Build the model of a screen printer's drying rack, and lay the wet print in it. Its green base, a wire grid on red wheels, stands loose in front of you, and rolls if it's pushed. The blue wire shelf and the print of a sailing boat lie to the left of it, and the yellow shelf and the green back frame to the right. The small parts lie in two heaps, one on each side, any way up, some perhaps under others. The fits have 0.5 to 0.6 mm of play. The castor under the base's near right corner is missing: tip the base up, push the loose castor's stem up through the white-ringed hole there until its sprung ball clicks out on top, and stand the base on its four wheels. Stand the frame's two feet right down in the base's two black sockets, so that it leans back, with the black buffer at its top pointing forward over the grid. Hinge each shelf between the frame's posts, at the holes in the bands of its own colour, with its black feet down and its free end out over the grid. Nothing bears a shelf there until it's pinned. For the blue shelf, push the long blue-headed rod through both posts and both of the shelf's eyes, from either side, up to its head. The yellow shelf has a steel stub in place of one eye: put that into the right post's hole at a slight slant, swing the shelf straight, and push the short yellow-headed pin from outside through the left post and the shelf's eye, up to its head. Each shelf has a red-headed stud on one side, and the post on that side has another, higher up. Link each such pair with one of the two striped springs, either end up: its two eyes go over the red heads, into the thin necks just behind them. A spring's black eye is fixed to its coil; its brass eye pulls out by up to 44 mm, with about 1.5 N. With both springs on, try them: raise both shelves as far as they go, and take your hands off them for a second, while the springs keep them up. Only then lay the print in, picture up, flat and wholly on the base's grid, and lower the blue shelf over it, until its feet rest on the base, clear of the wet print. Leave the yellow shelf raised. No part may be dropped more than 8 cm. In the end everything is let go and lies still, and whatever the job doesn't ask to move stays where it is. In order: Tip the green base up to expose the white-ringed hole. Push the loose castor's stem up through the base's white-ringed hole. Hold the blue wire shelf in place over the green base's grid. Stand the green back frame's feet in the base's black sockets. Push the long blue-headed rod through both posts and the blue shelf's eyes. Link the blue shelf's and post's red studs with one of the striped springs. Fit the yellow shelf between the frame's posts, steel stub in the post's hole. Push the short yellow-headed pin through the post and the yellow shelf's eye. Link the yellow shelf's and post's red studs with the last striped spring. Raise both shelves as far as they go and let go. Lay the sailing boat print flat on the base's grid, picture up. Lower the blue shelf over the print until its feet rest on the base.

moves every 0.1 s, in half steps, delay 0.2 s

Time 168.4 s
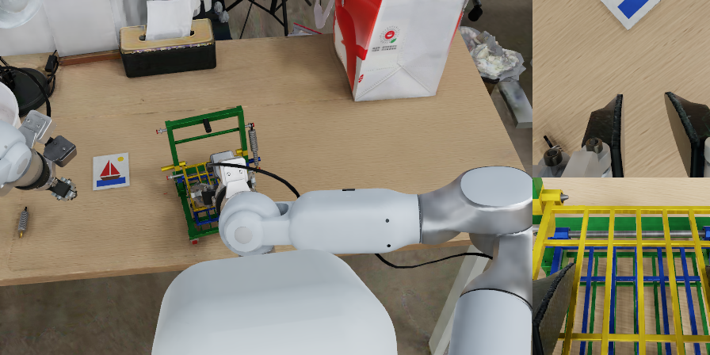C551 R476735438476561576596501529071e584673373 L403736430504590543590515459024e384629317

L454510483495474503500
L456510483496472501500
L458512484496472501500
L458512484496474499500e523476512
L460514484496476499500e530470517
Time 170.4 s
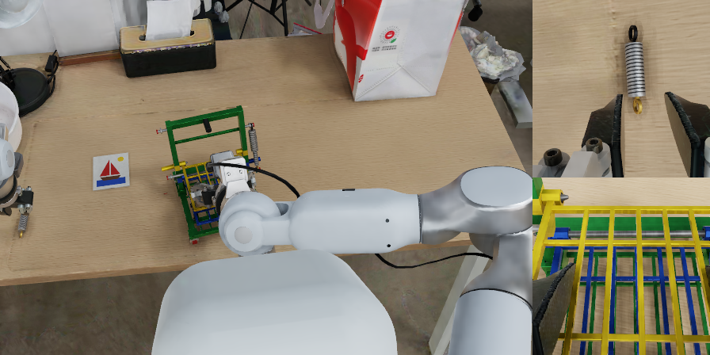C551 R476735438476561576596501529071e584673373 L379743422482593533598515511024e400617326

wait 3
L495520507
L490540513
L493536507
L495534505e516516529
L494530511498502502500e520516531
L491532505
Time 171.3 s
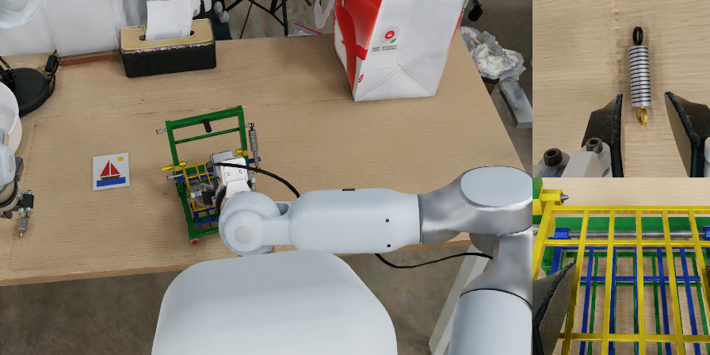C551 R476735438476561576596501529071e584673373 L378748424482593533598514512024e400620329

L493528505
L493524505
L495522505
L497518504
L499516504
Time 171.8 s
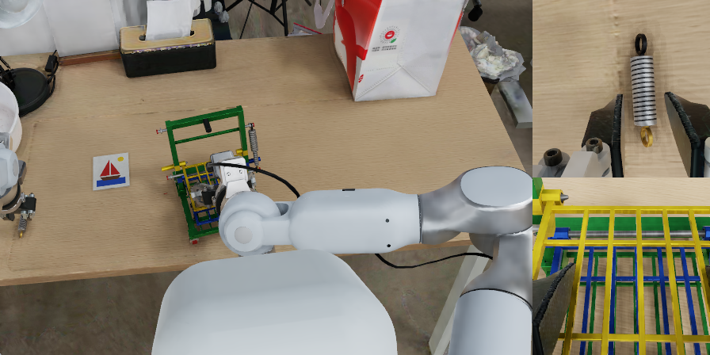C551 R476735438476561576596501529071e584673373 L376753426482593532598515511024e402623334

L499516506e510508514
L499514504e510506514
L496512499
L498510500
L498508500500500500476
